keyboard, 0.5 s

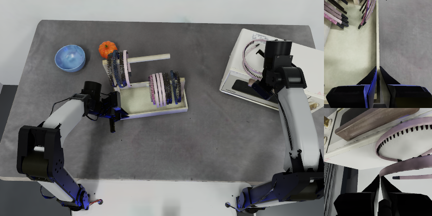R 399 657 421, 55 63 55, -68 -4 73, 1. L -153 896 329, 64 77 8, 13 -1 -99, 5. Camera 929, -1 93 38, 100 1 0

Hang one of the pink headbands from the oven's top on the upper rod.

R> a120 f8 s3 i2 q2 j22 x1 L> x5
